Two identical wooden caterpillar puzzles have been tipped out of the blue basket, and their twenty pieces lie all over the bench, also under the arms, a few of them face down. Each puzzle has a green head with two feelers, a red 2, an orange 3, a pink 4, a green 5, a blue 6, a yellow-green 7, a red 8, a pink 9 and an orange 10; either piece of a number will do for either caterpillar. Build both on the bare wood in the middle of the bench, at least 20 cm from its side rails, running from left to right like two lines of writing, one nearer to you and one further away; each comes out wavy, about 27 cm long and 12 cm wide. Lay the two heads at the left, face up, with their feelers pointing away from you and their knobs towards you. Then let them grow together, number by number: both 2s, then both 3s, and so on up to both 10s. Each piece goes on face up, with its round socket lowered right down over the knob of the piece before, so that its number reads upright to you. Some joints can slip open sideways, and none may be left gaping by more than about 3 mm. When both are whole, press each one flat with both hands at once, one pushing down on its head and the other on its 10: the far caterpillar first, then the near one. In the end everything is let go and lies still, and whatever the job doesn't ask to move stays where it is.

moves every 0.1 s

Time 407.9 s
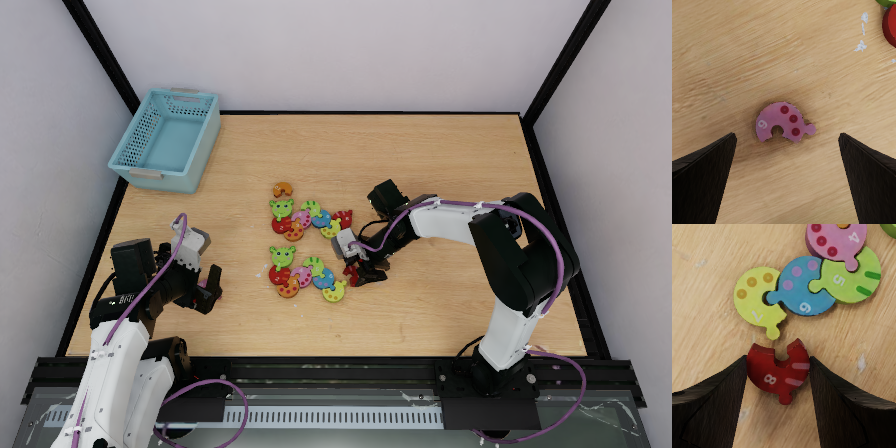C559 R507706336430565471461499592049 L427698330531571563590499457084

R500495497
R500495497
R500495497
R500495498
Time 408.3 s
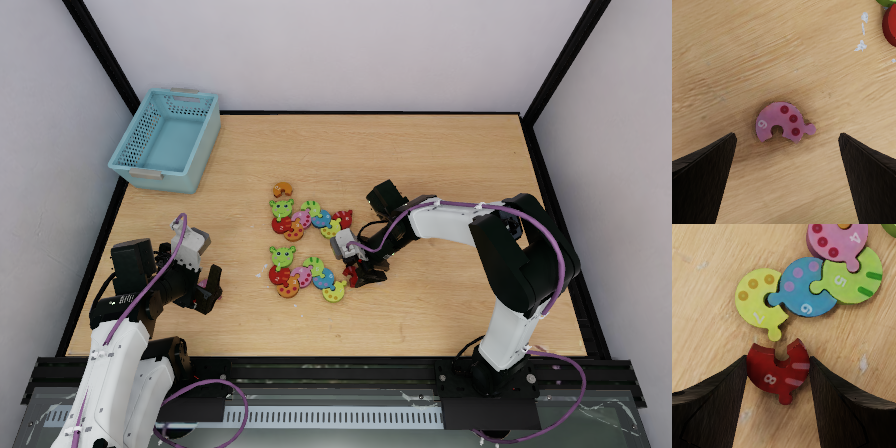C559 R506706336430565471461500592049 L427698330531571563590499457084

R500496499
hold
hold
hold
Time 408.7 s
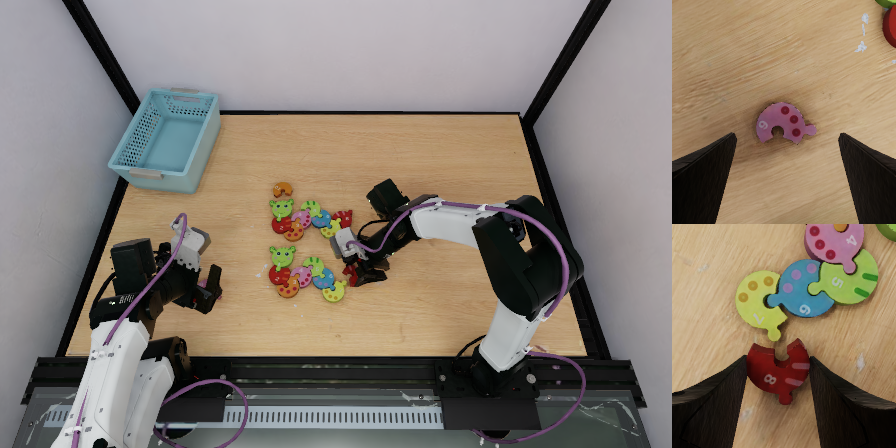C559 R506705336430566472462499593049 L427698331531571563590500457084

hold
hold
hold
hold
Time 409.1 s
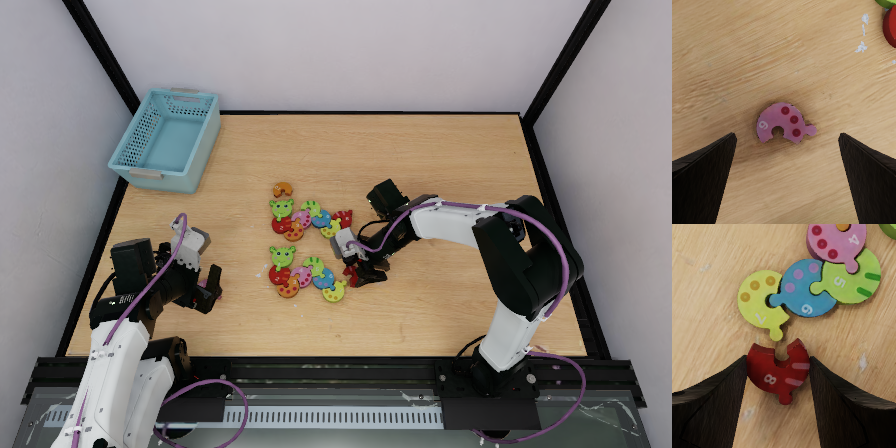C559 R507705335430566471462500593049 L427698331531571563590500457084

hold
R499500499500497502490 L499506504501500500500
R499500497499495504490 L498513508502500501500
R497502496499495504490 L499518507
R494503497499496504490 L499518505
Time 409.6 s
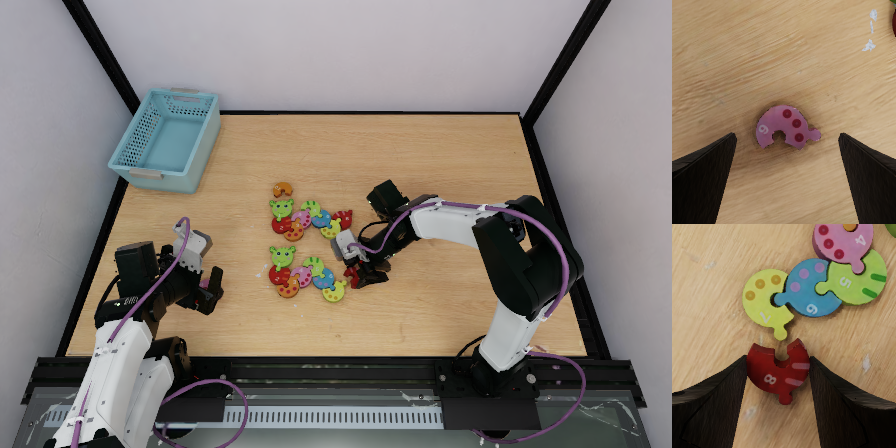C559 R507705335431566470460500592049 L427703331530571564590500457084

R493503498499498504490 L499510505
R492504497498498503490 L499506505503500501500
R492505497498498503490 L499506504
R493505497498499503490 L500507502
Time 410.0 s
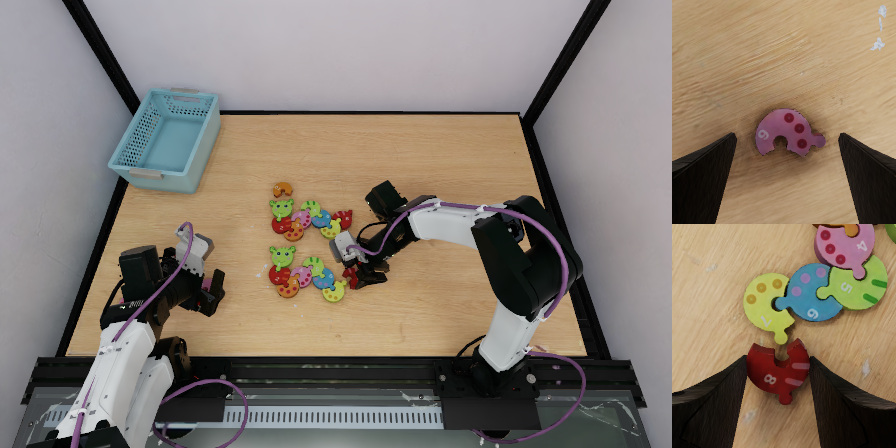C559 R506705334431566470459499591049 L427705332530570565590501457084

R493506497498499503490 L500508501
R494506496498499503490 L500507501
R495506495497499503490 L500506501
R495506495497500503490 L501506499499500500500
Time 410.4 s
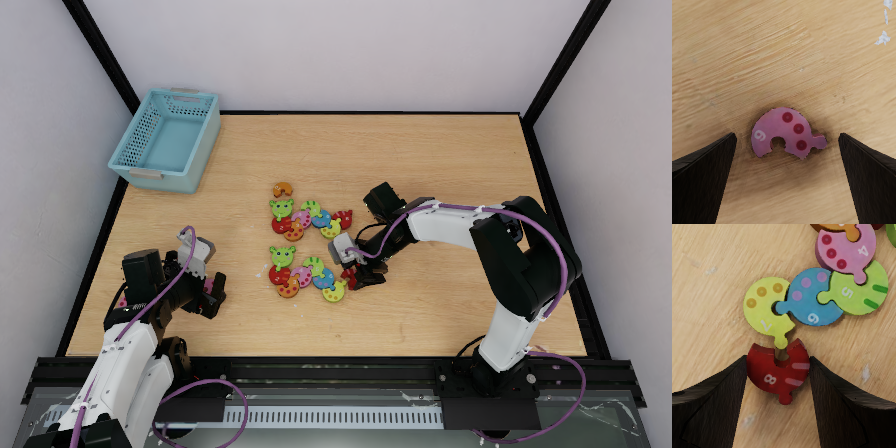C559 R505705334431566470458498591049 L427708331530570565590501457084

R495506495497500502490 L501505499
R494505495497500502490 L501504499
R493504495497500502490 L500503499
R494503496497500503490
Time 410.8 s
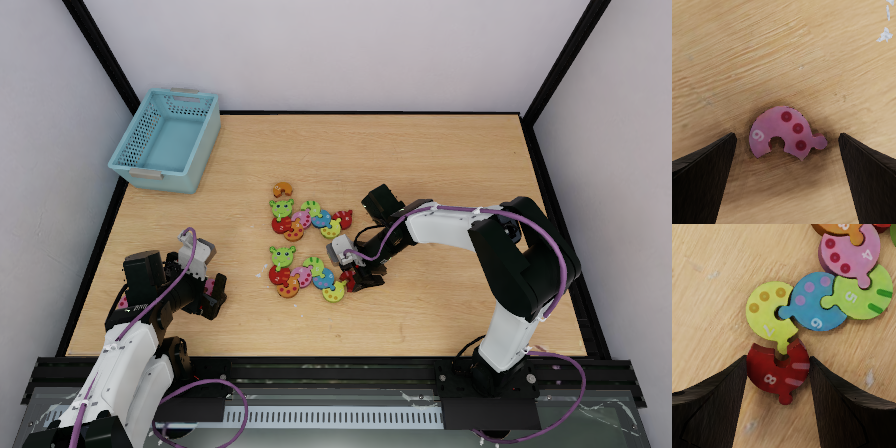C559 R505706333431566469458498591049 L427709331530570565590501457084

R495502497497500503490
R496502497498500502490
R496502498498500503490
R496502498498500503490
